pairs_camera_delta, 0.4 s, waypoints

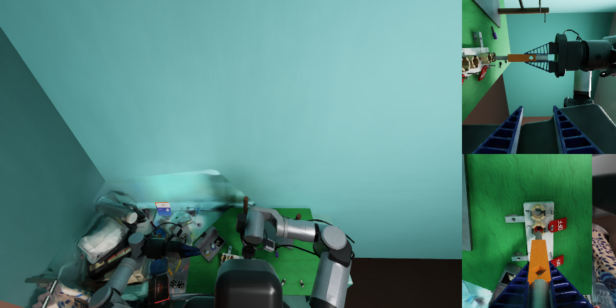R 72 456 1013, 1 70 71, -18 70 -69, 22. L -145 439 990, 100 0 -3, -2 -71 -71, 40. Camera 1267, -2 -71 -71

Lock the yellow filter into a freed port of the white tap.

R: position x=+0 y=+5 z=+4 rotation rx=+0.0 ry=-0.2 rz=-0.3 grip=-22 | L: position x=+0 y=+0 z=+0 rotation rx=+0.0 ry=-0.1 rz=+0.0 grip=+1
